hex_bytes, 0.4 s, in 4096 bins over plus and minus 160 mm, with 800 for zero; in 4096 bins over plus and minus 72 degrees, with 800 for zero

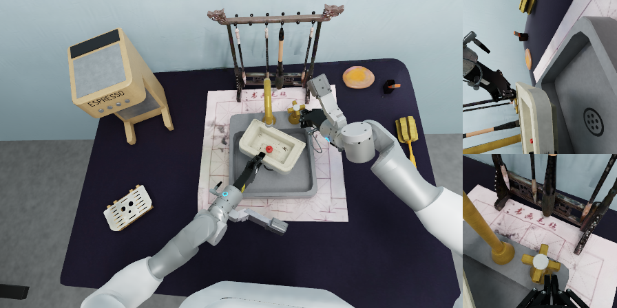R 117 734 395, -31 65 69, 91 0 41, 0. L -27 740 251, 52 34 78, -18 94 -29, 23. Camera 860, -15 93 34, 99 16 0

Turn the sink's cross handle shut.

82070281C800800800FFF800800800800800800FFF
